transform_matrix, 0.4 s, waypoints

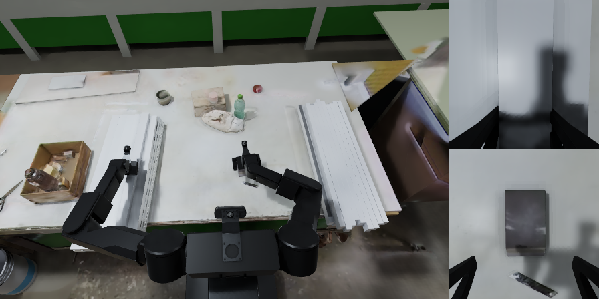R 514 -102 105, 42 5 -91, 12 -99 0, 97. L 486 483 137, 37 -2 -93, -4 -100 0, 45. Camera -156 16 1273, 55 -1 -84, -4 -100 -2
right matrix: 0.899 0.121 0.420 0.514 0.111 -0.993 0.049 -0.102 0.423 0.003 -0.906 0.105; gripper: 0.097
left matrix: 0.928 -0.040 0.370 0.486 -0.037 -0.999 -0.015 0.483 0.370 0.000 -0.929 0.137; gripper: 0.045

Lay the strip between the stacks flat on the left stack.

right matrix: 0.900 0.121 0.420 0.514 0.111 -0.993 0.050 -0.102 0.423 0.002 -0.906 0.105; gripper: 0.098
left matrix: 0.927 -0.036 0.373 0.487 -0.036 -0.999 -0.008 0.486 0.373 -0.006 -0.928 0.135; gripper: 0.068
